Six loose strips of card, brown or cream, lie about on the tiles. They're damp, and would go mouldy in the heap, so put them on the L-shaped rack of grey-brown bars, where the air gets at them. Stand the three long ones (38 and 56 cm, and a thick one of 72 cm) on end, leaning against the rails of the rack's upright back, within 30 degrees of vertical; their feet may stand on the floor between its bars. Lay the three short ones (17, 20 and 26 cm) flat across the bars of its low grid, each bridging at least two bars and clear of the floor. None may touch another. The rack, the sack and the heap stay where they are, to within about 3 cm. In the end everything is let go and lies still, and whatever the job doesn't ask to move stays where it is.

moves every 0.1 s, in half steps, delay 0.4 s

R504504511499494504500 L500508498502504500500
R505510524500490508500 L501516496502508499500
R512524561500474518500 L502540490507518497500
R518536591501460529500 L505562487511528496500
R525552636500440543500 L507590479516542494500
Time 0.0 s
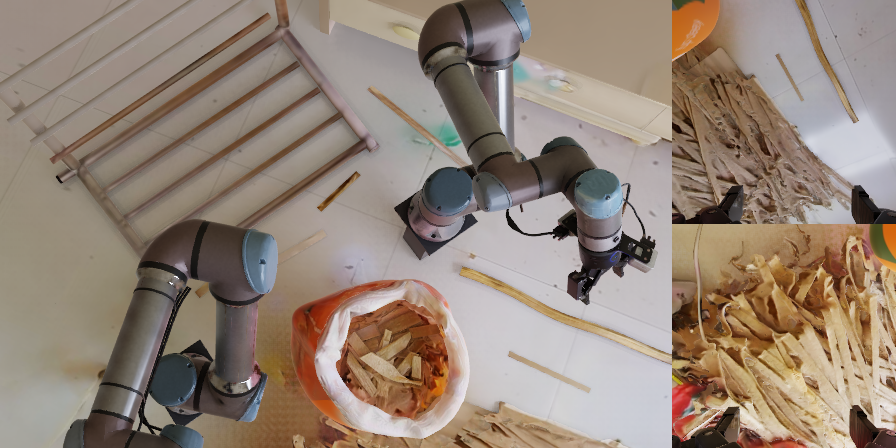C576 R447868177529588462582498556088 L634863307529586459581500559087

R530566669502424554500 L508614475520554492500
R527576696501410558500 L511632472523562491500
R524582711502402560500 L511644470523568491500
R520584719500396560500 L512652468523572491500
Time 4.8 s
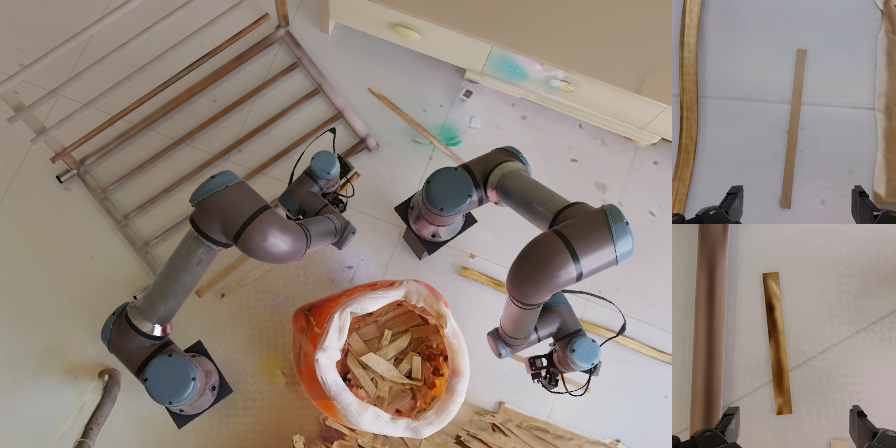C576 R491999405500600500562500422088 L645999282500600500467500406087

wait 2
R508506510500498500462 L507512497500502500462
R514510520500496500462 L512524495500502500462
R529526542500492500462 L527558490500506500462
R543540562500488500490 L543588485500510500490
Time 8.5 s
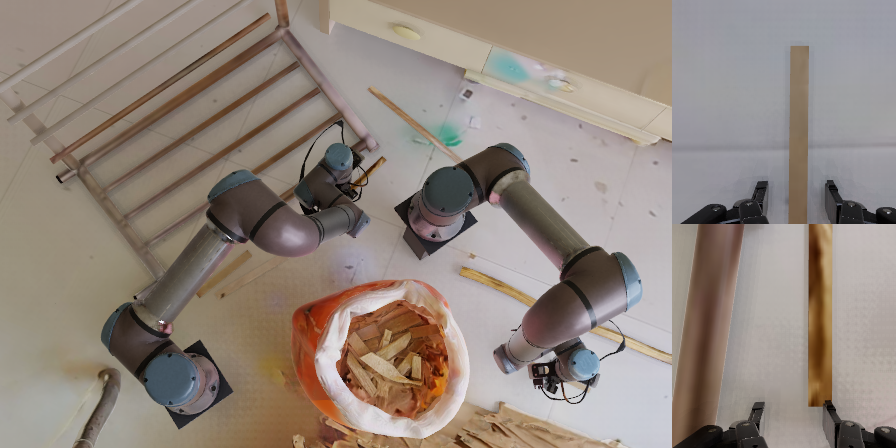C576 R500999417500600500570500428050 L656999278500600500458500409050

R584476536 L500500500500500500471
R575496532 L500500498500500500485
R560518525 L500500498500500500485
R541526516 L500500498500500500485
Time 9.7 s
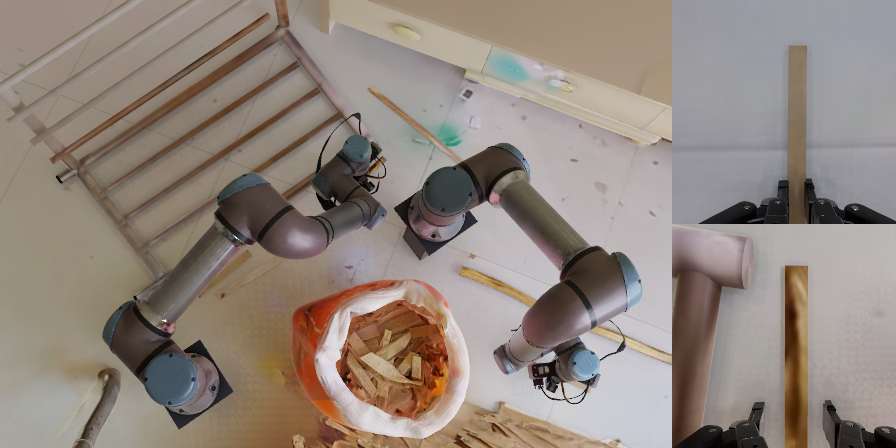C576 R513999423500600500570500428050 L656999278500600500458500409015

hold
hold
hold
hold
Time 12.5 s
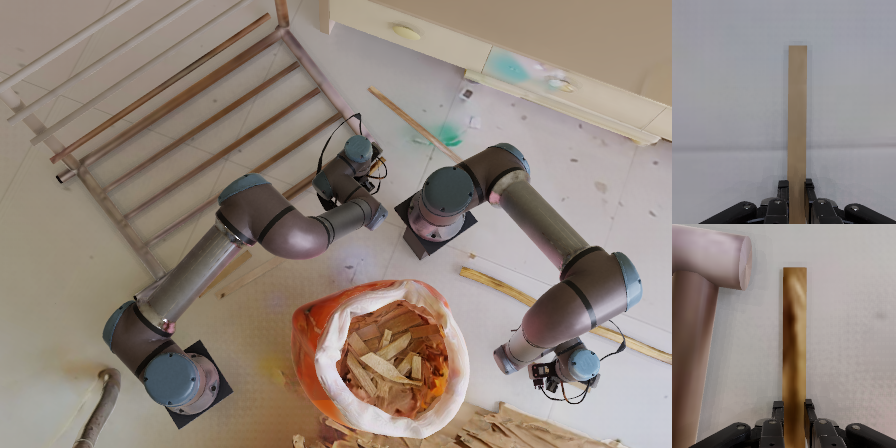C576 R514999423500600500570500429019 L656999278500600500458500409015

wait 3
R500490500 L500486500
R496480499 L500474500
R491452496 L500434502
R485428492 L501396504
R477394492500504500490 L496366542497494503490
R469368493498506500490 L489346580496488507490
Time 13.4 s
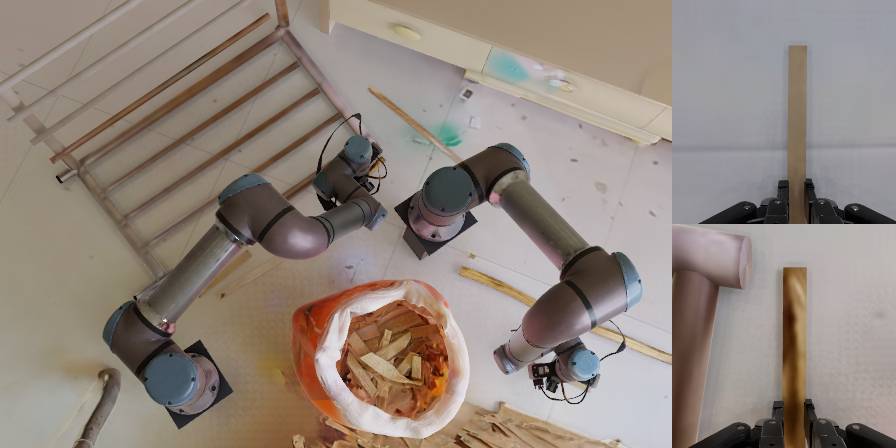C576 R514999423500600500570500428019 L656999278500600500458500409015

R437370495498520500490 L481360633495480511490
R406380496496532501490 L471380674496474516490
R375410499496544499490 L463406705496468518490
R352436500496554499490 L457428722496466518490
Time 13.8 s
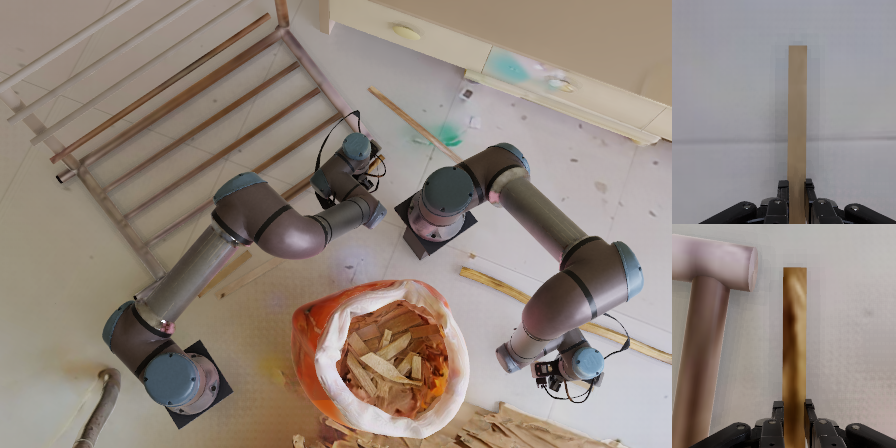C576 R512999422500600500570500428019 L655999279500600500459500409015

R339456503496560499490 L453442731496464518490
R334470506496564499490 L452452735498462516490
R332478507496566499490 L449460739498462516490
R332482507496566499490 L449464739501460515490
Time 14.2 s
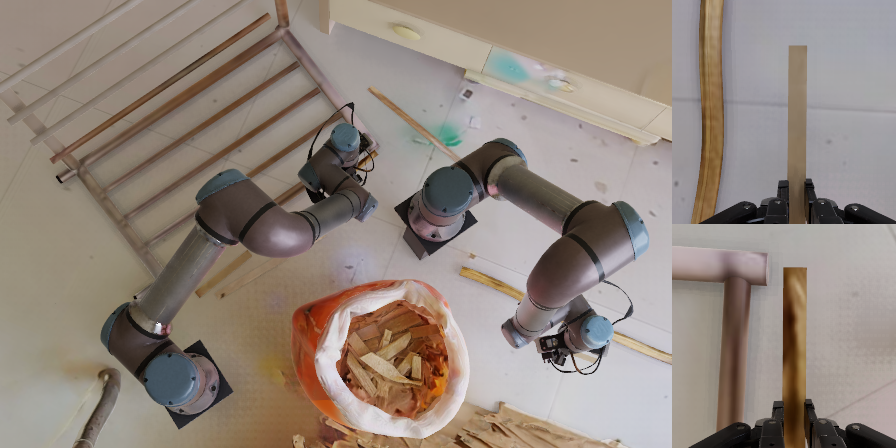C576 R502999422500600499561499421019 L652999298494600499468497405015

R334486508497566497490 L445470740501460515490
R334490508499564498490 L443474739503458513490
R334492508499564498490 L439478738503458513490
R334494506499564498490 L435480737504456511490
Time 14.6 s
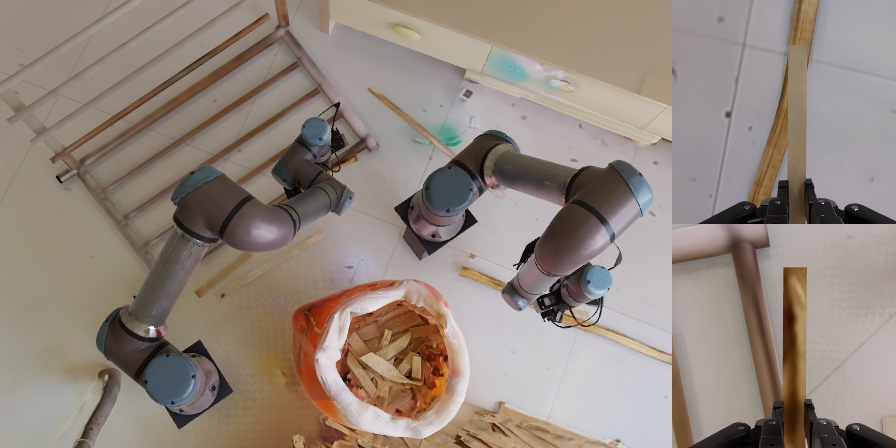C576 R483999423500600497538498408019 L647999326487599496483494402015

R334494506499564498490 L428484734504454511490
R334494506500564498490 L422486734502454509490
R335494504500564498490 L412490730502452509490
R335494504500564498490 L405492728503450507490
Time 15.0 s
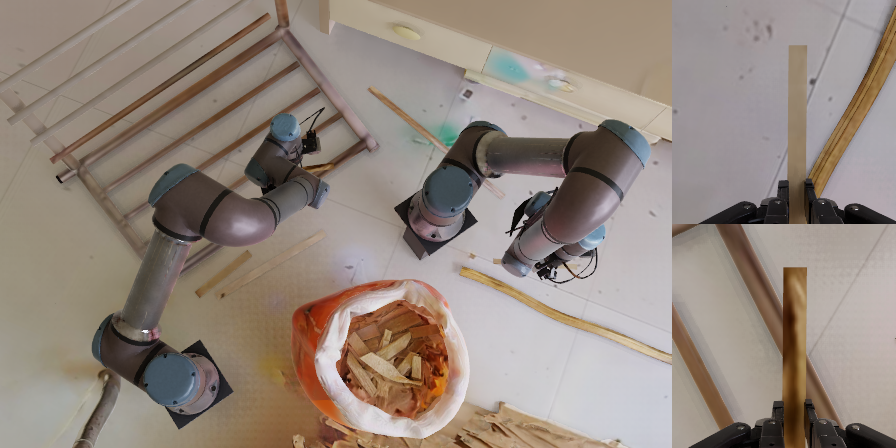C576 R463999424500600496512496401019 L641999355482598495500495400015

R335492504502564499490 L389494722503448507490
R335492504502564499490 L381496716503446505490
R337492502502562499490 L365498706503444505490
R337494502502562499490 L352500697503442503490
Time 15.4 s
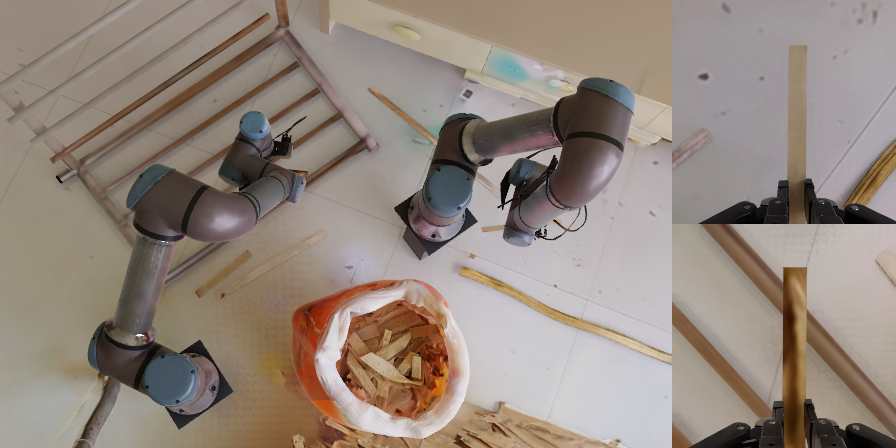C576 R443999425500600496485496401019 L632999383479598492519496402015

R337498502502562499490 L333500682505440503490
R337502502502562499490 L320502671505438503490
R341510501502560499490 L303502653506434501490
R346518500502558499490 L293502636506432501490
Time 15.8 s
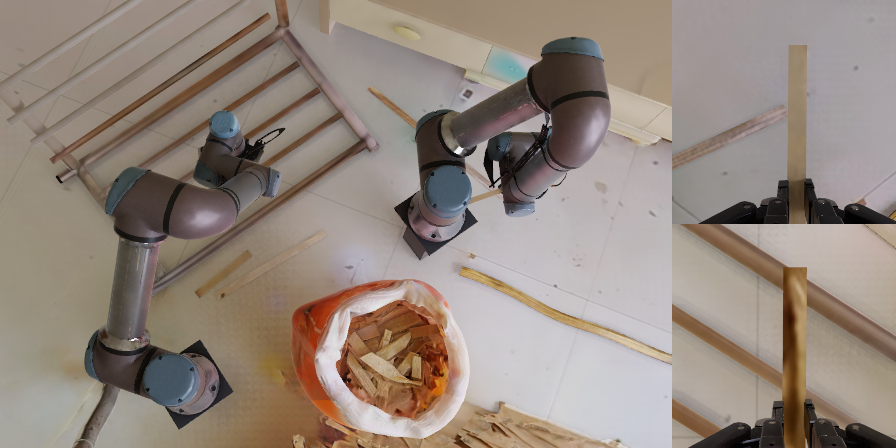C576 R423999425500600497460497409019 L619999410479597489541498409015

R364526501502552499490 L283502617506428501490
R379532498502546500490 L274502602508426502490
R408530499502536500490 L268502587508424502490
R430526500502526500490 L263504573510424502490
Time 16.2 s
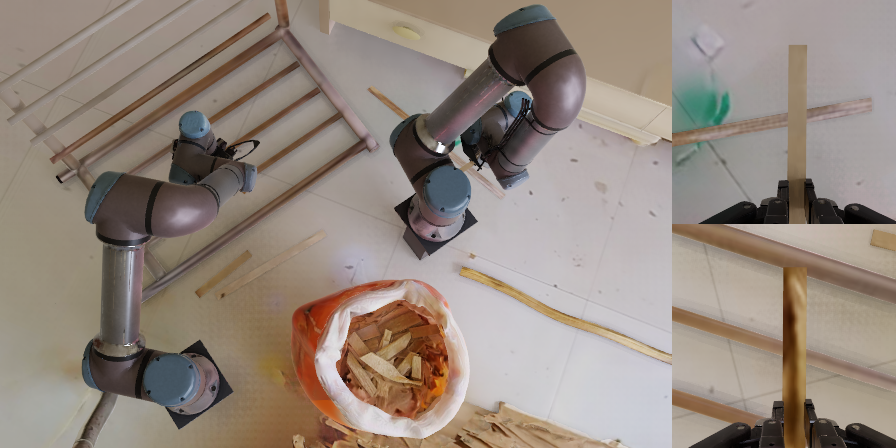C576 R404999426500600498438499422019 L598999431481597486563500422015

R455518498500516500490 L259506562510422502490
R474514498500510500490 L257506555512422503490
R486508499 L254508550514422503490
R494506501 L253508546514424501490
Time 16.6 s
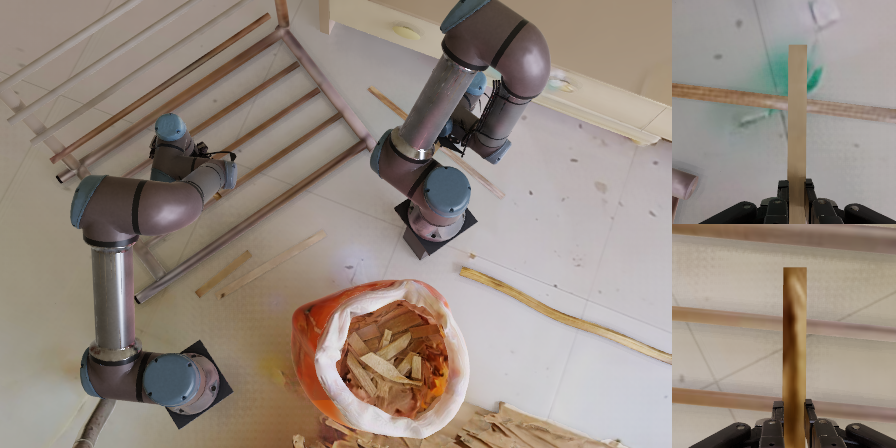C576 R389999426500600500424500436019 L572999445486598483583503445015

R498506500 L251508544516424502490
R498506500 L250508539516426502490
R500506500 L249510537516428502490
R500504500 L249512535516428504490
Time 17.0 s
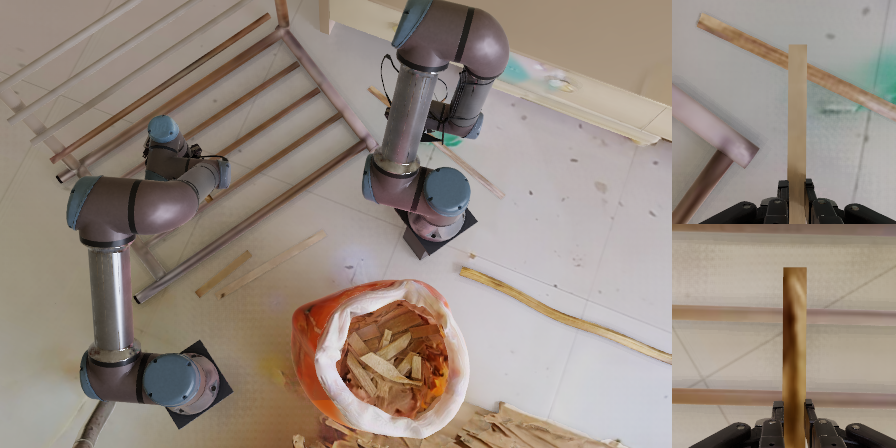C576 R385999426500600500420500440019 L548999451490598484595505470015

R500504500 L250516533516430502490
R500504500 L250520533516430500490
R500504500 L256526530517432498490
R500504500 L265530530517432498490
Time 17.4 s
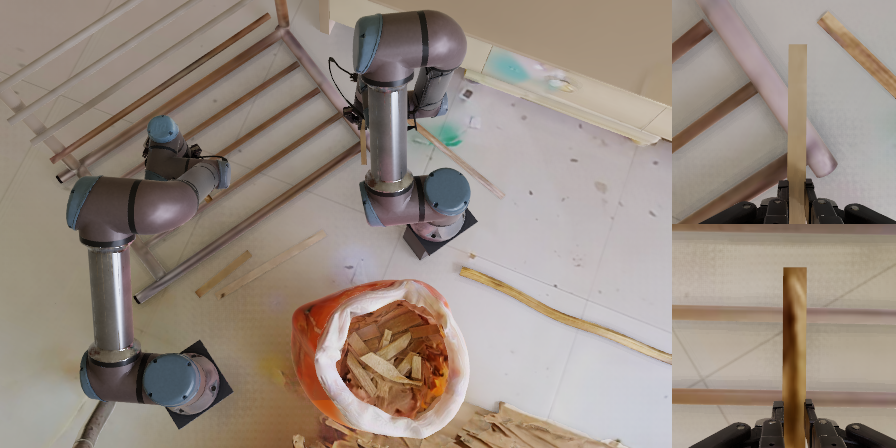C576 R385999426500600500420500440019 L515999458494599488600507505015

R498504500 L293534525515440497490
R499504498 L318536520511446496490
L361532514509460496490
L397528510507470496490
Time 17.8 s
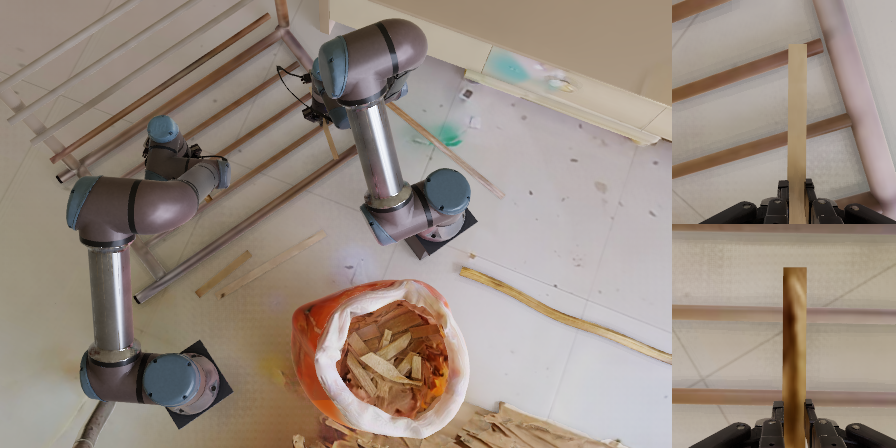C576 R385999426500600500420500440019 L486999463497600494594505534015

L433520505505480497490
L460512503502488499490
L479506501500494498490
L490502500
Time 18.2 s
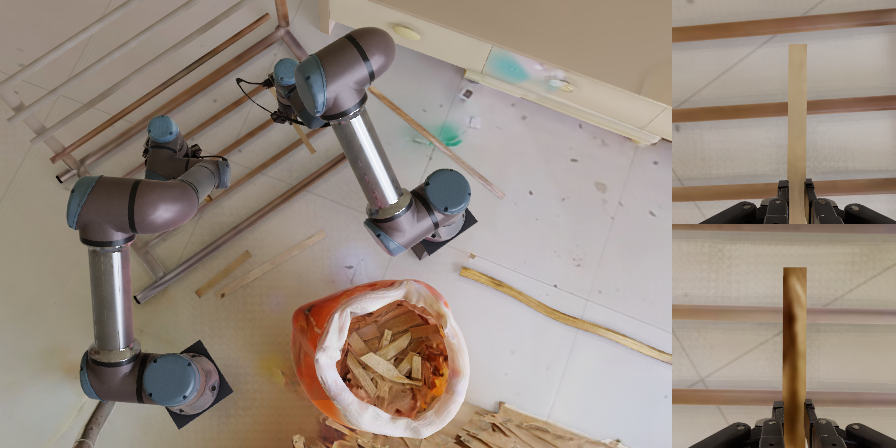C576 R385999426500600500420500440019 L463999466499600498584502554015

L494502499
hold
hold
hold
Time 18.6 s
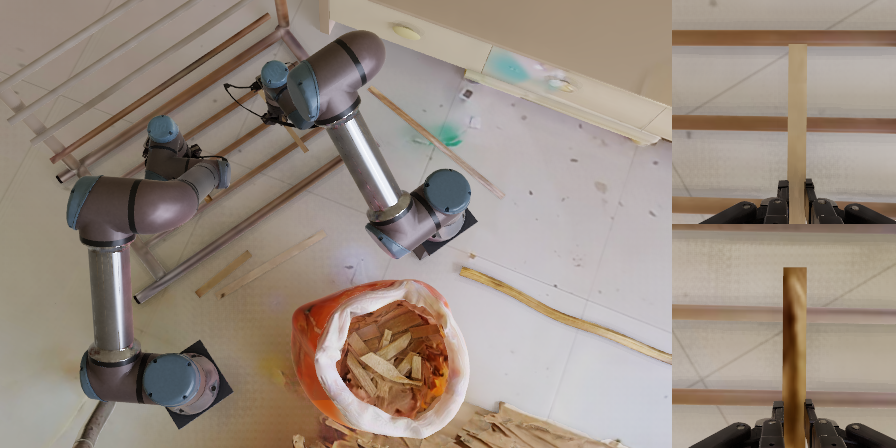C576 R385999426500600500420500440019 L457999466500600500580500559015

hold
R501514502 L499514498
R502530500 L499530498
R502560500 L499560498
R501586502 L499584498
R503594503 L500594498
R503594503 L500594498
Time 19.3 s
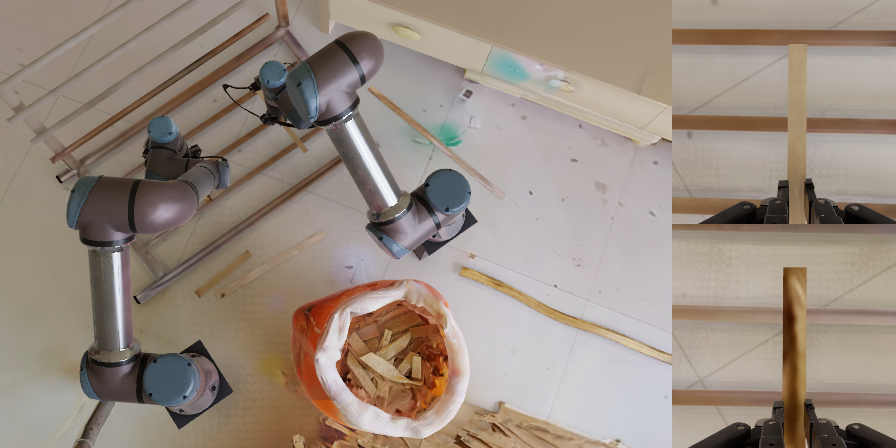C576 R385999425500600500420500440019 L457999466500600499580500560015

R503576503 L500576498
R503558503 L500560500
R501538502 L500538500
R501522502 L500522500
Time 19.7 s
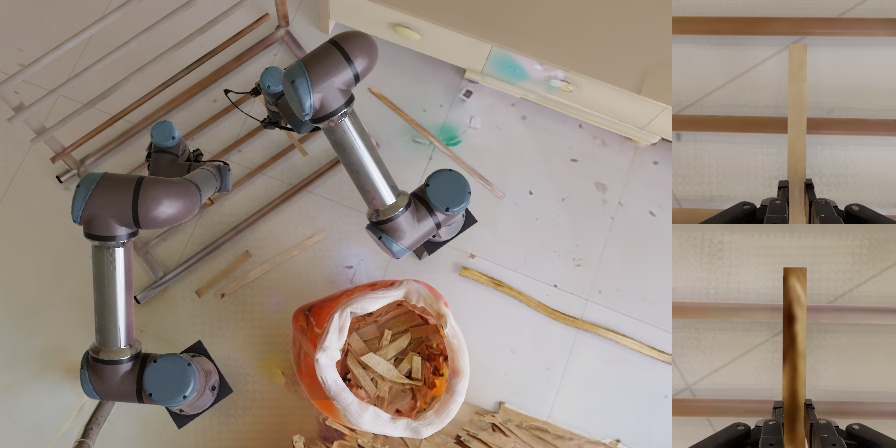C576 R385999425500600499420500440019 L457999466500600499580500560015

R501512502 L500512500
R501504502 L500506500
hold
hold
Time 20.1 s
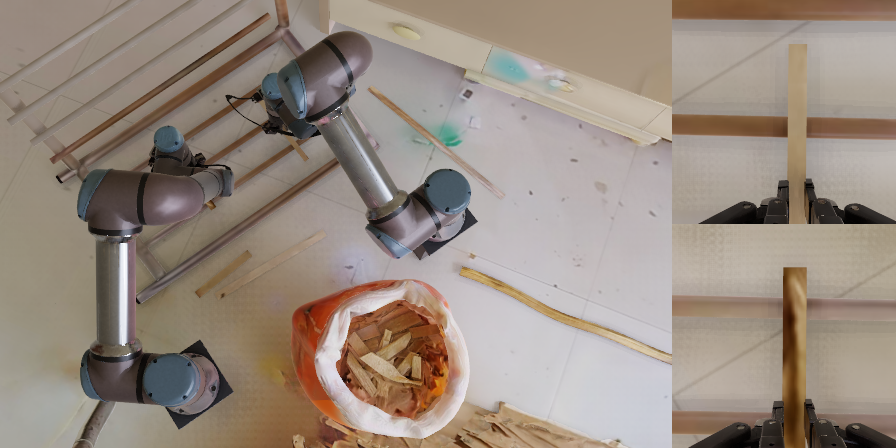C576 R385999425500600499420500440019 L457999465500600499580500560015

hold
hold
hold
R501500502500500500531 L500498500500500500535
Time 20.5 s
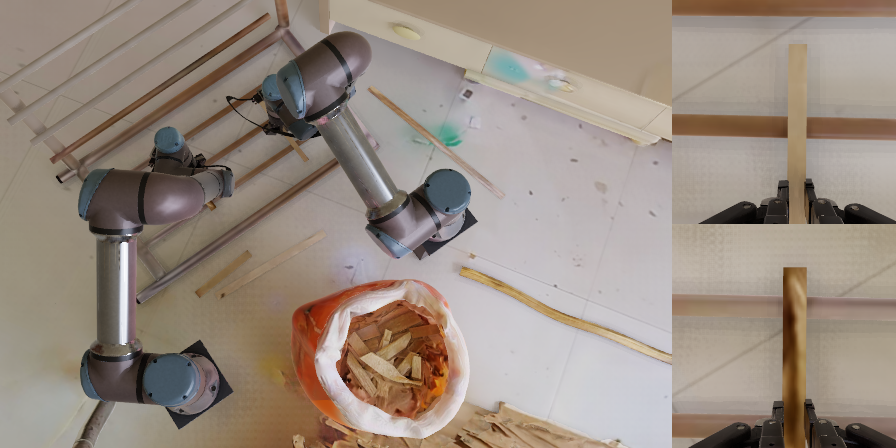C576 R385999425500600500420500440019 L457999465500600499580500560015

R501500502500500500531 L500498500500500500535
R501490502500500500531 L500484502500500500535
R500480500500500500531 L500472502500500500535
R500452500500500500524 L506434499500500502533
R502422500500500500508 L515404499498502501518
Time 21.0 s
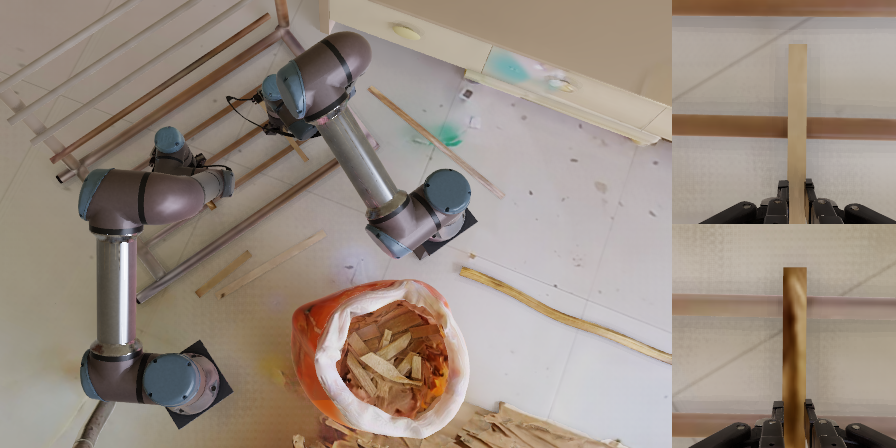C576 R385999425500600500420500440019 L457999465500600499580500560015

R515392489500508500500 L559386483489514502500
R527368480500516500500 L603378471481524502500
R557372458498534500500 L651394452473536502500
R583382437498550501500 L683412439467546502500
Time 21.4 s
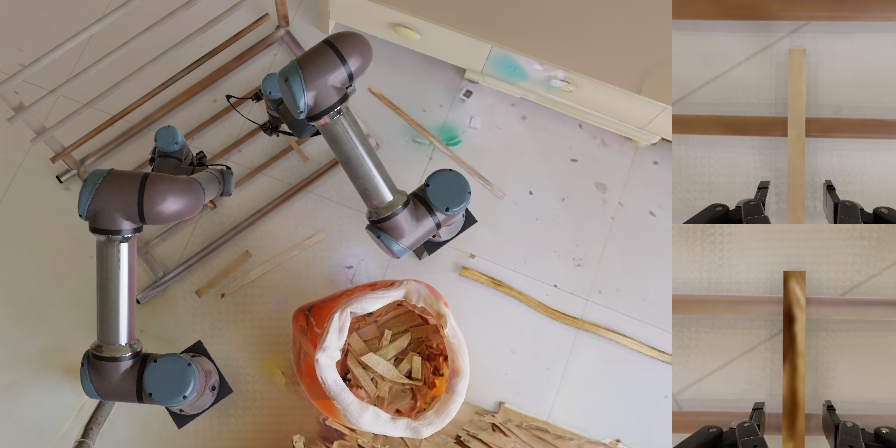C576 R385999426500600500420500440050 L457999465500600499580500560048

R605400420498564501500 L702430427463550501500
R620414409498572501500 L712444421461554501500
R628424401498578501500 L717450416461556499500
R631428398498580500500 L718454414461556499500
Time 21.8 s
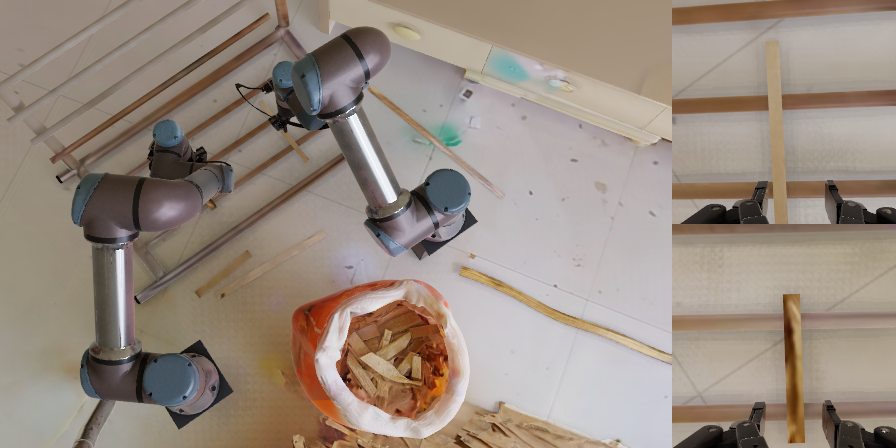C576 R389999424500600500416500445050 L467999463499600493585504553050

R634434396498582500500 L718456414464558497500
R634436394498584500500 L718456414464558496500
R636438395498584500500 L718458412466558496500
R636440395498584500500 L718458412466558494500
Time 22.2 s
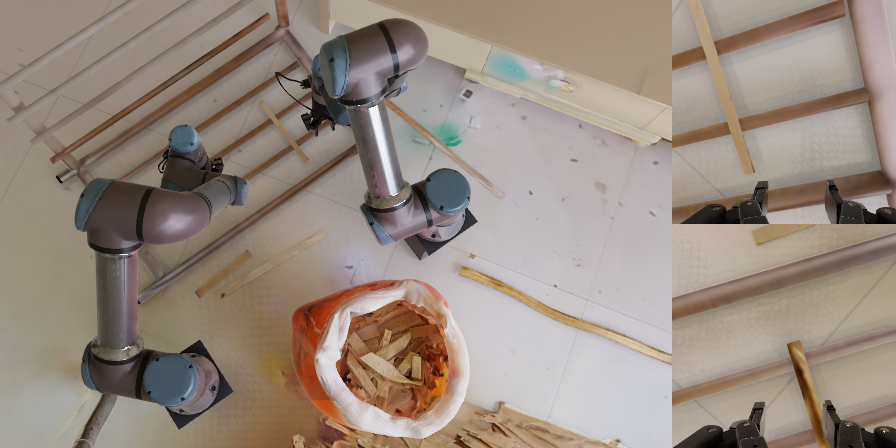C576 R402999414499600498404499471050 L493999454496597478594511532050

R635440392498584500500 L717460410468558495500
R635440392499584498500 L717460410470560495500
R635442392500584498500 L716462405473562494500
R635442390500586498500 L714462403475562494500
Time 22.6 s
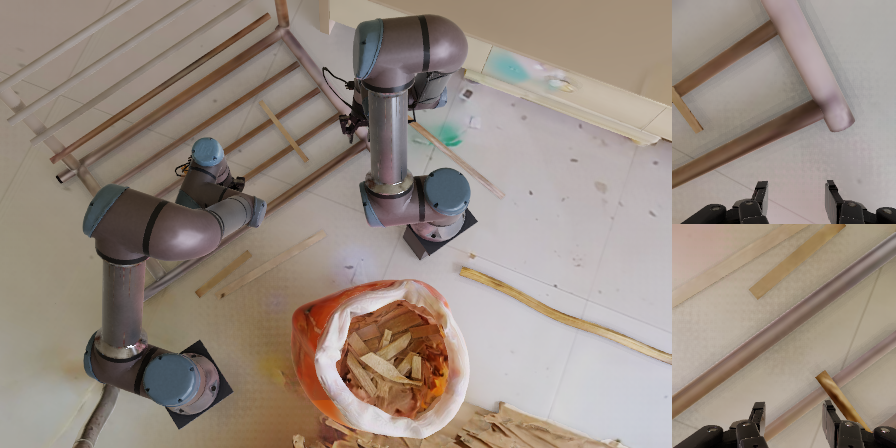C576 R419999401499600498400499505050 L520999444491593465599512507050

R632444394501584496500 L710464396477562494500
R627444397503582497500 L707466391477564492500
R612450408503572497500 L703468382479564493500
R598456416502564499500 L700468377481566491500
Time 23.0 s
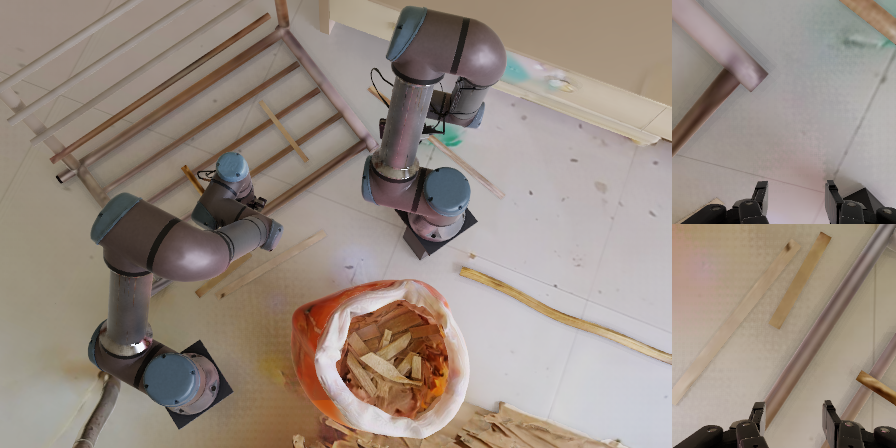C576 R435994389498600498408499539050 L546999434484589457598509481050

R575466436500548498500 L696470368483566492500
R555476451500536498500 L693470363486566490500
R534484469500524500500 L689472356491566487500
R519490480500514500500 L686474351493564486500
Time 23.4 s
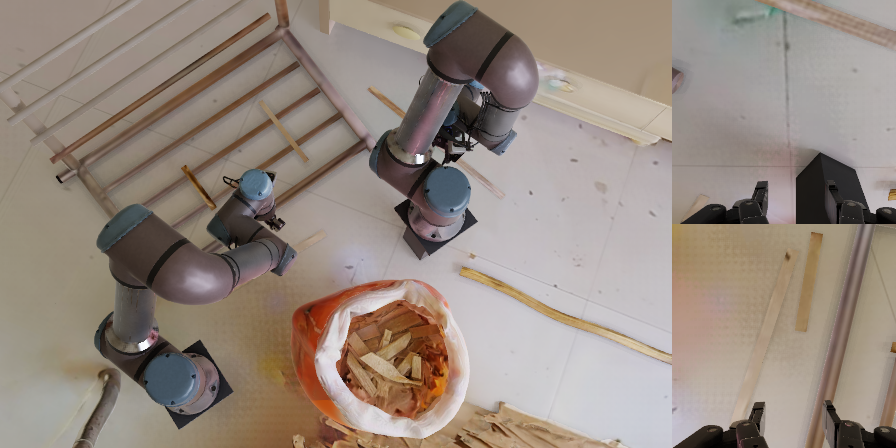C576 R451987377499600499426500568050 L572997422475585454589503455050

R509494488500508500500 L683476346496564483500
R504496493 L682478342497562479500
R501498496 L677478335497562477500
L674480332498560475500
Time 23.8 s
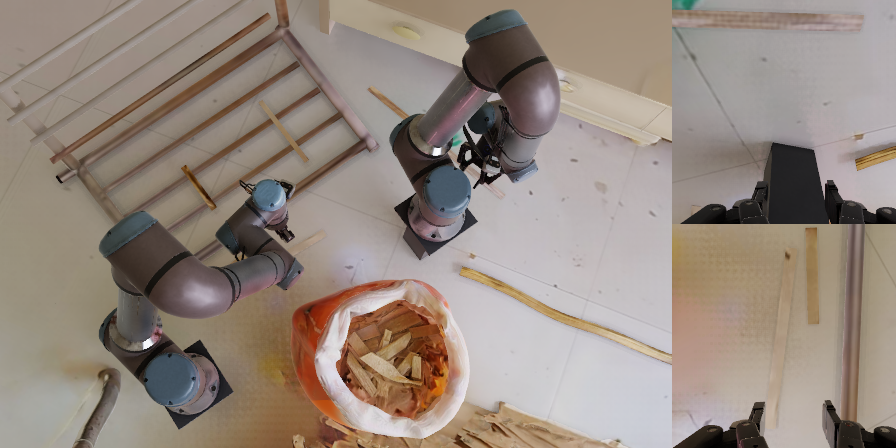C576 R458984371500600500439500579050 L595994406466584457574496433050

L671480327500560473500
L669480324502558474500
L668482322503558472500
L666482322505556470500
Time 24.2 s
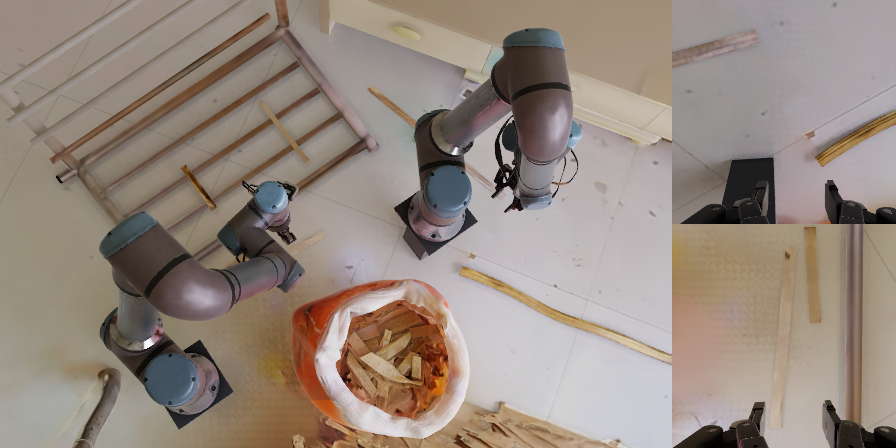C576 R459984370500600500441500581050 L617991389463586466553490416050

L666482322507556469500
L666482322507554469500
L664482321510554467500
L664482321510554465500
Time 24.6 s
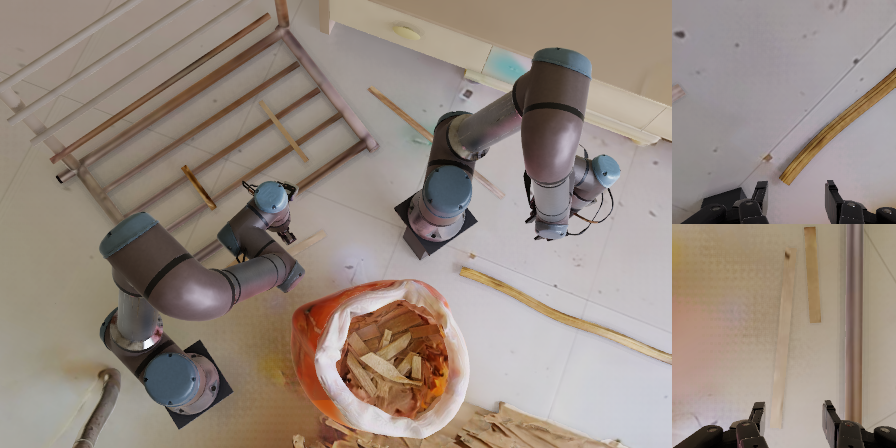C576 R459984370500600500441500581050 L638989368465590475530485406050

L664482321510554465500
L662482321511552463500
L659482324510550465500
L654484327510550465500
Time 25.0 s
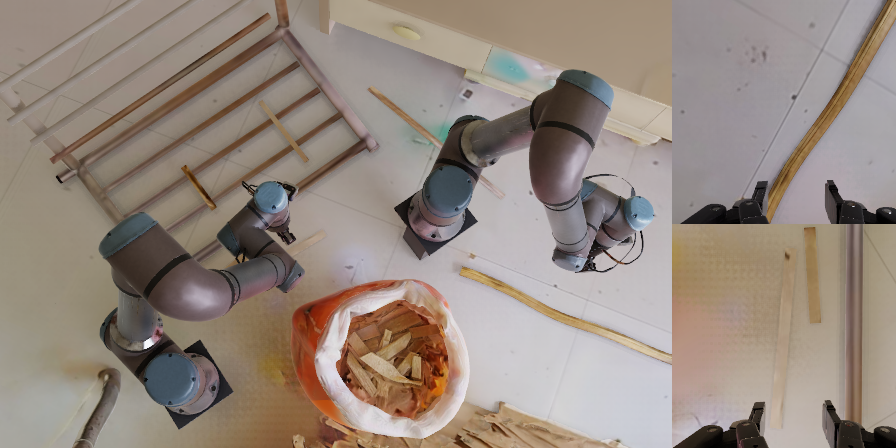C576 R459984370500600500441500581050 L658986348473595485506486401050

L636486345509544469500
L619488364508538473500
L591490396507530479500
L568492422506522485500
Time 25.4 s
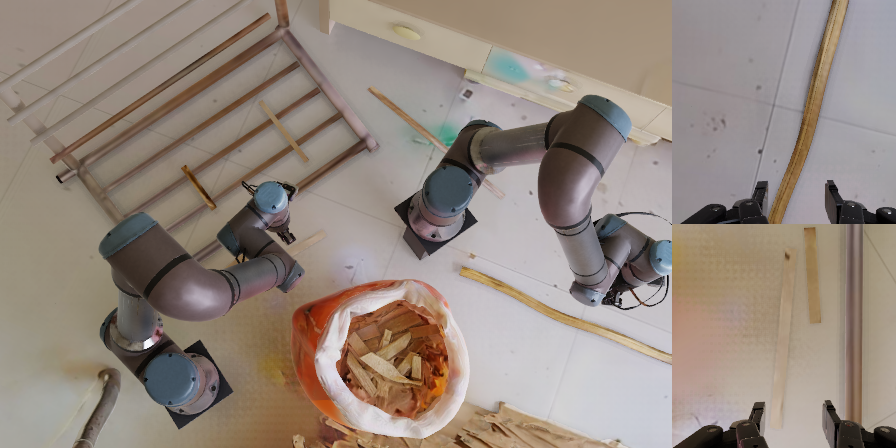C576 R459984370500600500441500581050 L678984327485599494482491402050

L543496451503514488500
L524498469501508494500
L512500482
L506502491
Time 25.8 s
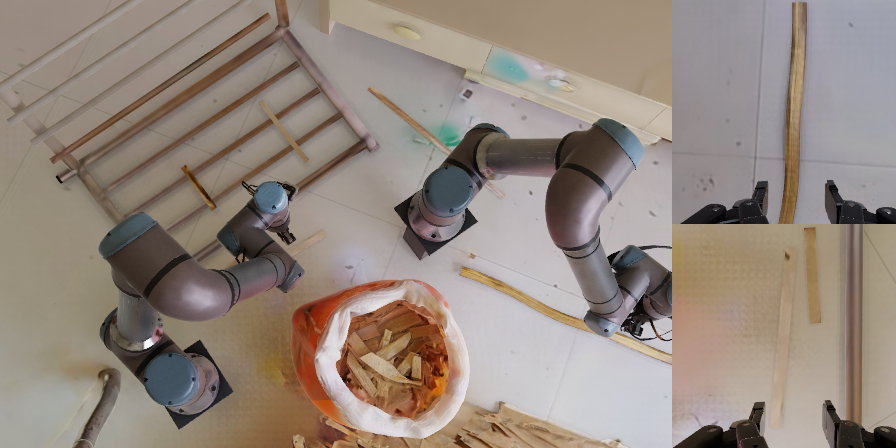C576 R459984370500600500441500581050 L693983310496600499466498406050

L503502495
hold
hold
hold
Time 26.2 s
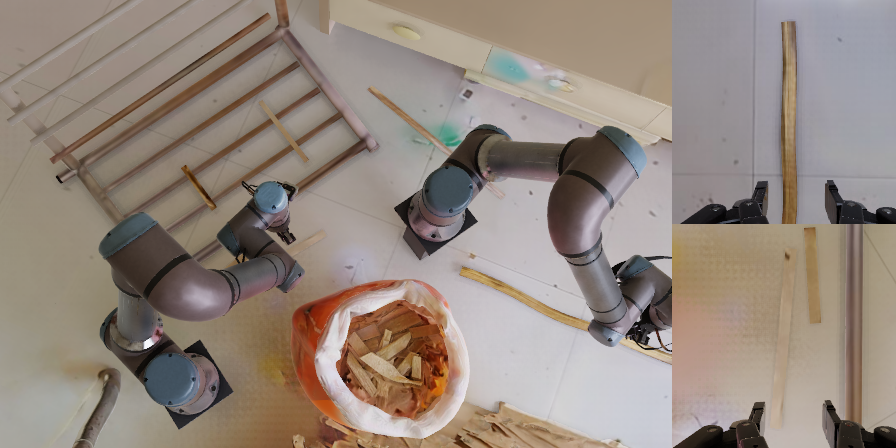C576 R459984370500600500441500581050 L697982306499600500462500408050

R497514497 L496516501
R493528494 L489530504
R485566484500502500500 L477568511
R475600474500504500500 L463604518
R469632468500506500500 L454636522500498500500
R464652463500508500500 L446656526
R462666460500508500500 L442668527500496500500
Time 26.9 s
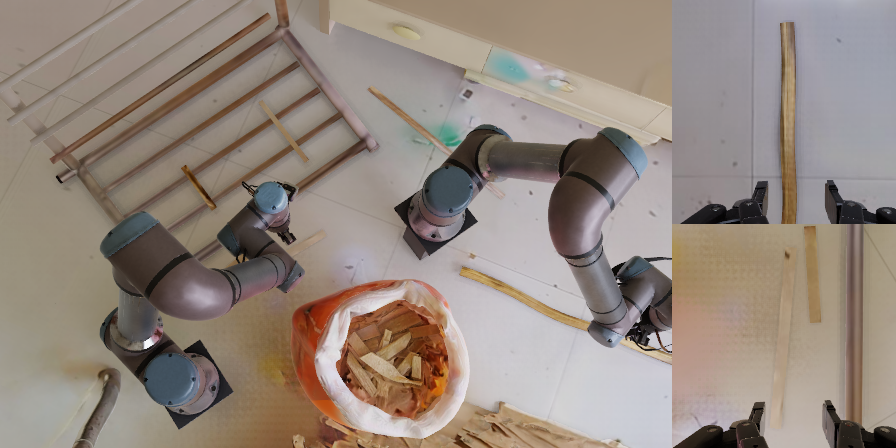C576 R459985370500600500441500581050 L697983305499600500461500408050

R461672458500508500500 L442676529
R460674460500508500500 L442678527
R462674460500508500500 L444678528502496500500
R465662465500506500500 L451668523
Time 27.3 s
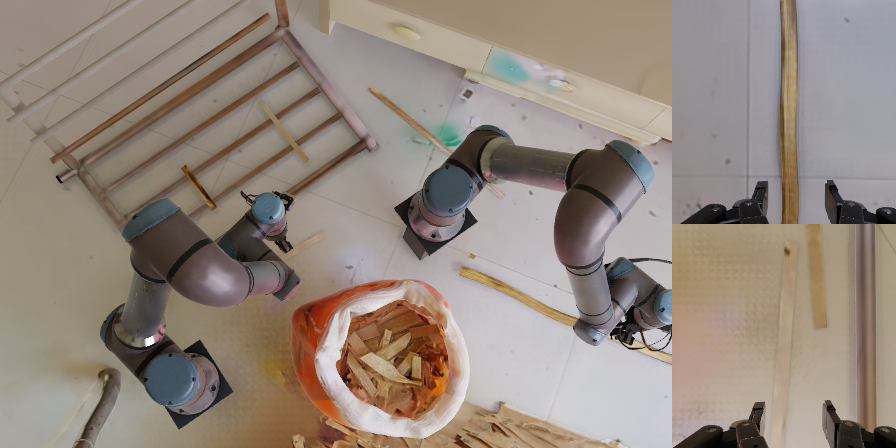C576 R457997367500600500442500582050 L693995307500600500462500408050

R471652468 L458656521
R479624476500504500500 L467634517
R485602484 L474616514
R490576489 L484586508
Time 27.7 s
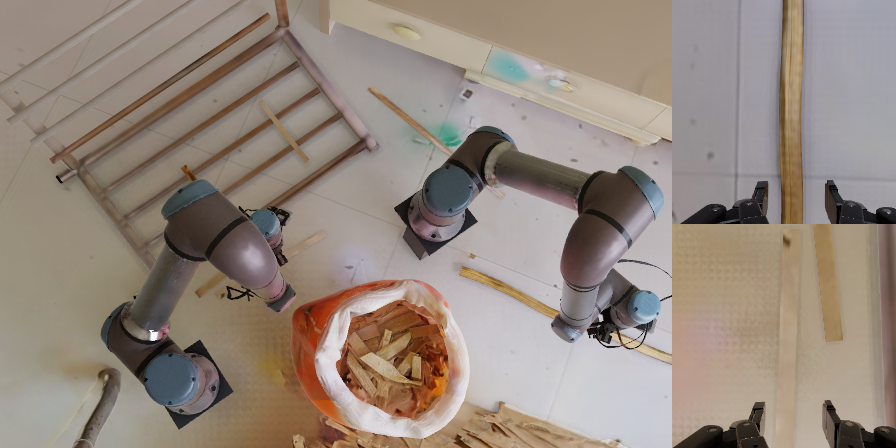C576 R452999362500600500445500584050 L685999311499600500463500407050

R494556492 L488564505
R495538495 L493540503
R497526497 L498524501
R498516500 L498514500
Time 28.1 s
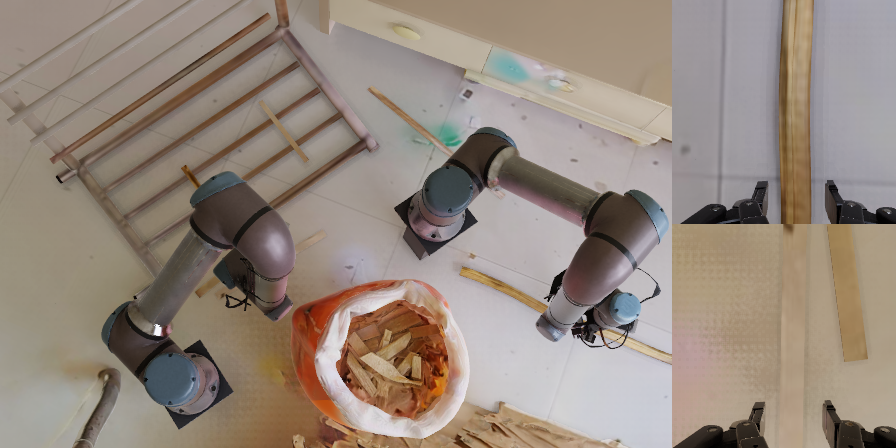C576 R449999359500600500447500585050 L681999313499600501464500407050

R500512500 L500506500
R500508500
R500506500
hold
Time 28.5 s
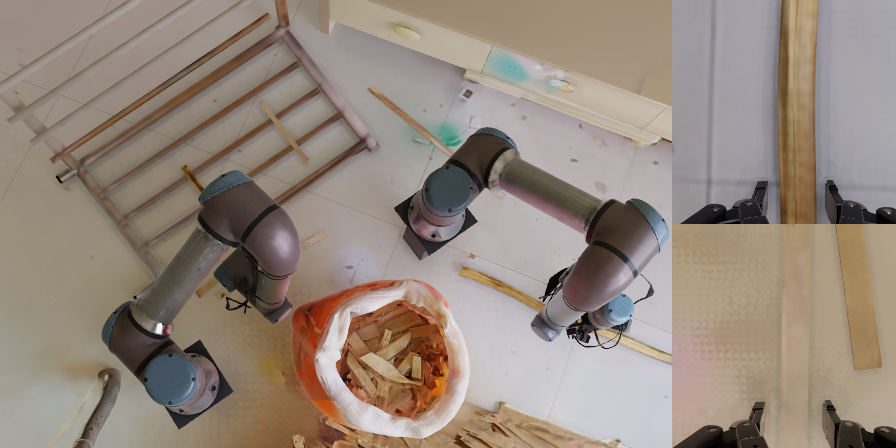C576 R448999358500600500447500585050 L680999313499600501464500407050

hold
hold
hold
hold
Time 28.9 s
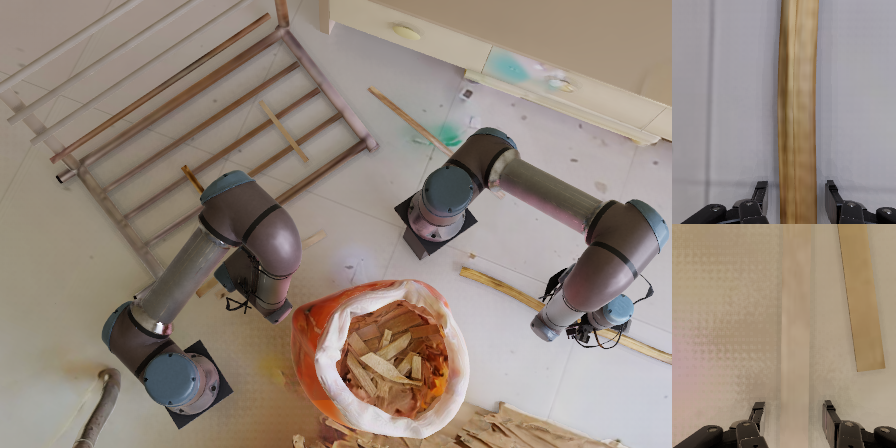C576 R448999358500600500447500585050 L680999313499600501464500407050

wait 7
R500500500500502500483
R500500500500502500483
R500500500500500500483
hold
R500500500500500500495
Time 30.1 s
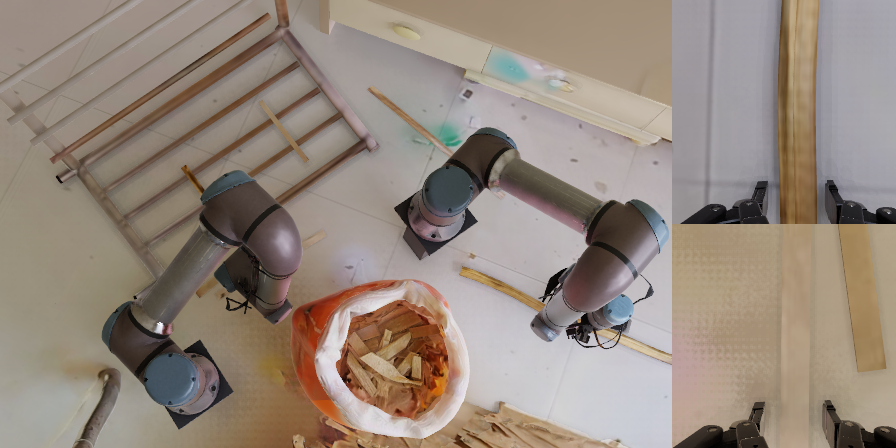C576 R448999358500600500447500585050 L680999313499600501464500407050

hold
hold
hold
R500500500500500500467 L500502500500500500460
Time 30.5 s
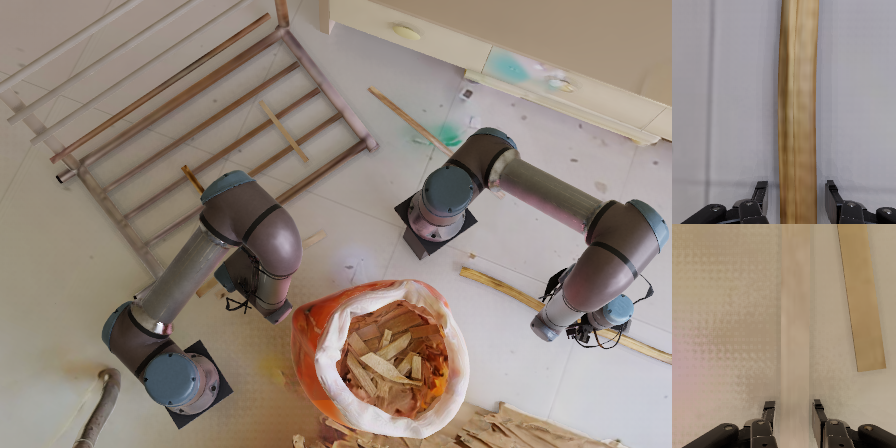C576 R448999358500600500448500585033 L680999313499600501464500407050

R500500500500500500467 L500502500500500500460
R500500500500500500467 L500502500500500500460
hold
R500500500500500500477 L500500500500500500460
R500500500500500500477 L500500500500500500472
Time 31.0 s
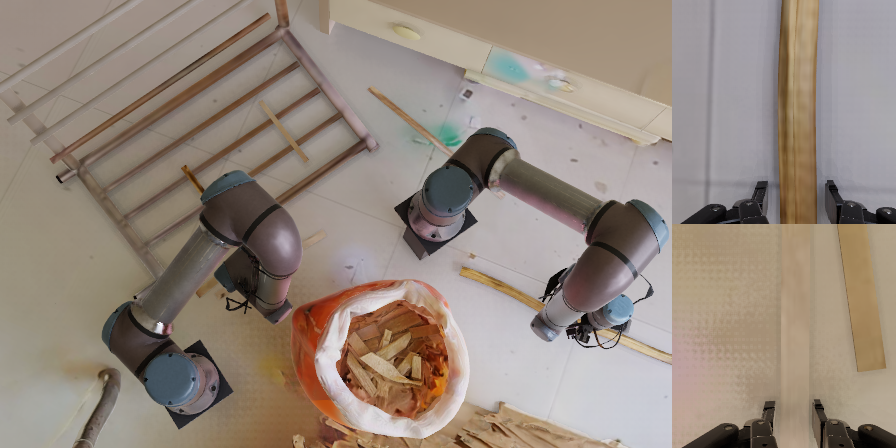C576 R448999358500600500448500585033 L680999313499600501464500407050

R500500500500500500477 L500500500500500500475
L500500500500500500475
R500490500 L500486500500500500475
R500480500 L500474498
